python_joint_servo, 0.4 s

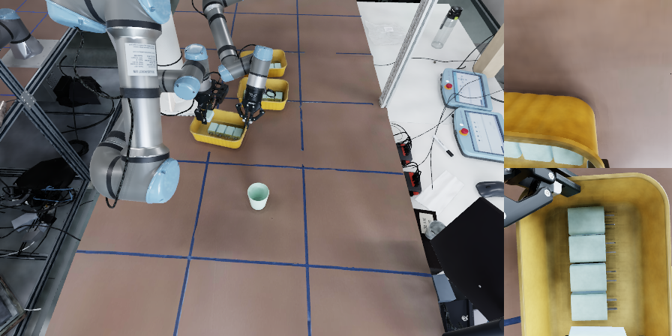R joints 9 -84 128 -89 96 -262, 189 -232 99, 0 0 -100, -25 -97 0, 62. L joints -23 -158 -46 -143 -123 191, 354 -232 56, -20 -53 -82, 97 -21 -11, 8. Camera 440 -1126 1017, -4 57 -82, 100 6 -1
right.servo_j([0.160, -1.471, 2.235, -1.558, 1.675, -4.578])
right.gripper.move(0.062)
left.servo_j([-0.396, -2.763, -0.796, -2.504, -2.145, 3.339])
left.gripper.move(0.008)

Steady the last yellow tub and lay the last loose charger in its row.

right.servo_j([0.142, -1.444, 2.230, -1.579, 1.663, -4.609])
right.gripper.move(0.044)
left.gripper.move(0.000)
